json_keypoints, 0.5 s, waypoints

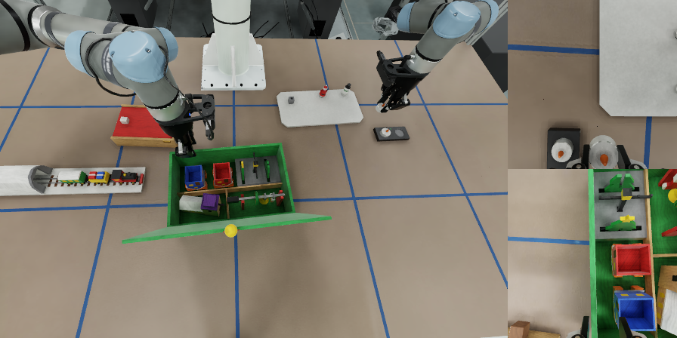R 474 -125 142, -1 8 -100, 100 4 0, 37. L 296 528 100, 0 0 -100, -100 -5 0, 34. Camera 804 7 707, -41 7 -91, 6 100 5
{"right": {"points": [475.0, -134.8, 261.7, 445.8, -126.1, 142.1, 503.0, -123.9, 142.0]}, "left": {"points": [295.8, 528.3, 219.6, 269.1, 527.1, 99.6, 322.6, 529.6, 99.6]}}

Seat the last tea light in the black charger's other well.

{"right": {"points": [418.6, -237.3, 262.2, 389.5, -216.9, 144.0, 447.3, -216.6, 143.9]}, "left": {"points": [343.4, 606.9, 209.8, 333.4, 606.3, 89.8, 353.4, 607.3, 89.8]}}
